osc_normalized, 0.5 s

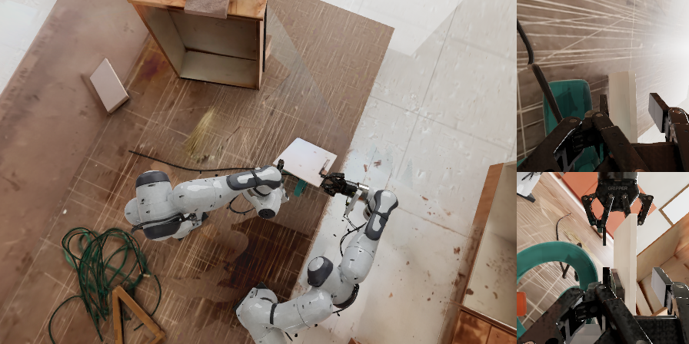R 616 -22 222, -51 86 -1, 57 35 74, 45. L 516 164 212, 62 40 -67, 58 34 74, 45. Camera 285 36 1501, 10 13 -99, 76 -65 -1

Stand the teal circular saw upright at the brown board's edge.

[-0.024, 0.041, 0.001, -0.002, 0.003, 0.007, 0.88, 0.031, 0.018, -0.030, -0.005, -0.006, 0.003, 0.89]
